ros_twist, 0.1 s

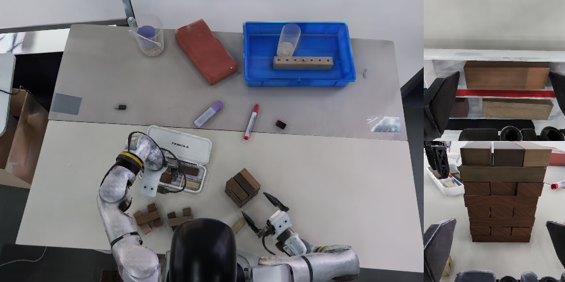R 204 -134 43, 75 64 -14, 65 -76 -1, 80. L 295 153 17, -3 1 -100, 22 97 0, 80. Camera -16 -16 1086, 37 1 -93, 1 -100 0

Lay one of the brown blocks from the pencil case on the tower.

right_twist: {linear: {x: 0.035, y: 0.026, z: -0.007}, angular: {x: 0.00, y: 0.00, z: 0.00}}
right_gripper: {position: 0.081}
left_twist: {linear: {x: -0.008, y: -0.003, z: -0.007}, angular: {x: -0.02, y: 0.03, z: -0.01}}
left_gripper: {position: 0.079}
